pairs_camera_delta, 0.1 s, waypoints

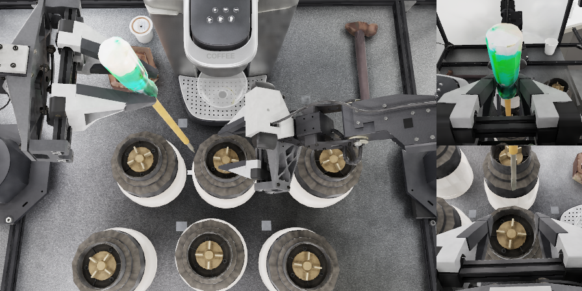R 11 7 634, -78 17 60, -1 -96 28, 50. L -73 -60 392, 97 4 22, 2 97 -26, 23. Camera 805, -2 -27 -96

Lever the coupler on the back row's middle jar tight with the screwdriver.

R: position x=+20 y=+4 z=+5 rotation rx=-0.3 ry=-1.1 rz=+0.2 grip=-1 | L: position x=+26 y=-10 z=+0 rotation rx=-0.1 ry=+3.0 rz=-2.1 grip=-23
